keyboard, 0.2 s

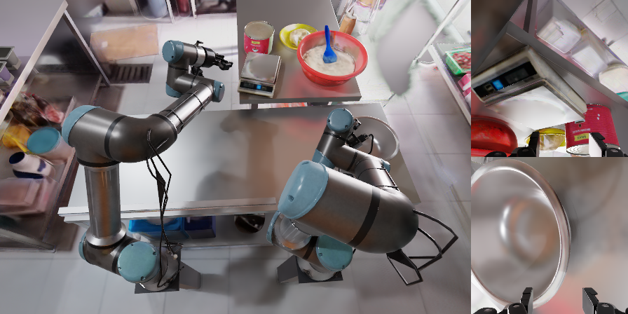R 432 908 588, 39 85 35, -78 51 -37, 53. L -55 793 912, 58 61 54, -68 0 73, 53. Camera 1056, -2 88 48, 100 2 0

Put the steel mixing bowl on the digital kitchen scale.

R> d4 f2 s11 k1 l1 x1 L> x1
